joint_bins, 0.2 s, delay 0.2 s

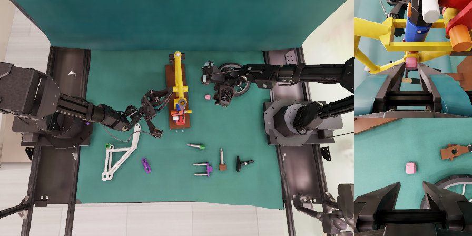R joints -27 1 42 10 34 -20, 125 -156 56, 3 25 -97, 98 -22 -3, 36. L joints -6 14 49 -43 -71 111, 94 34 165, 58 -82 2, 5 2 -100, 19. Camera -150 25 793, 22 -2 -97, 0 -100 2

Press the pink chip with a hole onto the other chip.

128 129 127 127 129 129 149 128 128 128 128 128 128 0
